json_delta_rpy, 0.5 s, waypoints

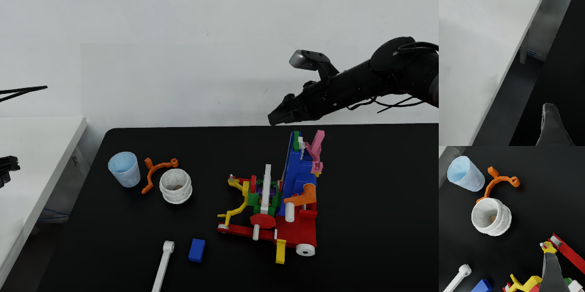R 446 -90 258, 31 63 -71, 53 -73 -43, 40. L 284 412 292, 56 24 -79, 38 -93 -1, 37. Camera 20 25 635, 68 3 -73, -1 -100 -4

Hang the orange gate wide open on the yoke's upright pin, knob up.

{"right": {"position": {"x": 0.4, "y": 35.9, "z": 21.8}, "rotation": {"roll": -16.6, "pitch": -19.8, "yaw": 22.1}}, "left": {"position": {"x": -0.1, "y": 0.0, "z": 0.0}}}
